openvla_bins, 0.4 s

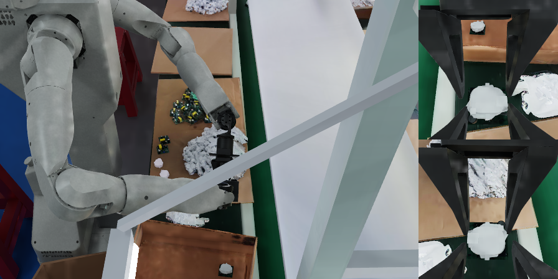R 46 162 1565, 5 -1 100, 100 4 -5, 45. L 46 141 1590, -7 99 -10, -100 -6 5, 40. Camera 1386, 0 -69 -72

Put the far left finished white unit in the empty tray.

127 127 128 128 127 128 79 129 128 128 128 128 127 91
